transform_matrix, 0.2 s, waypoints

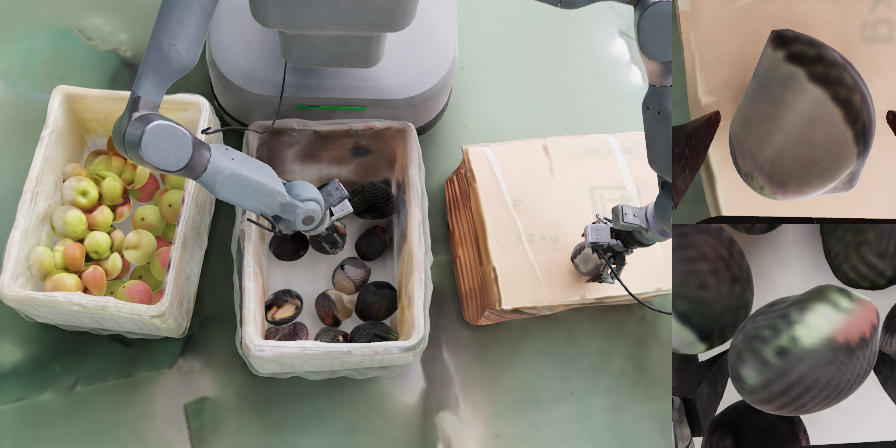R 284 2 65, -13 20 -97, 82 57 1, 85. L 382 537 225, 3 -33 -94, -100 0 -4, 101. Camera 933 -4 1924, -34 1 -94, -2 100 2
right matrix: -0.553 0.823 -0.131 0.284 0.798 0.568 0.199 0.002 0.239 0.005 -0.971 0.065; gripper: 0.085
left matrix: -0.014 -0.999 0.032 0.382 -0.943 0.002 -0.331 0.537 0.331 -0.035 -0.943 0.225; gripper: 0.101

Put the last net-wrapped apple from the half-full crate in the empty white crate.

right matrix: -0.555 0.821 -0.133 0.283 0.797 0.570 0.199 0.002 0.240 0.005 -0.971 0.060; gripper: 0.074
left matrix: -0.014 -0.999 0.033 0.381 -0.943 0.002 -0.331 0.537 0.331 -0.036 -0.943 0.223
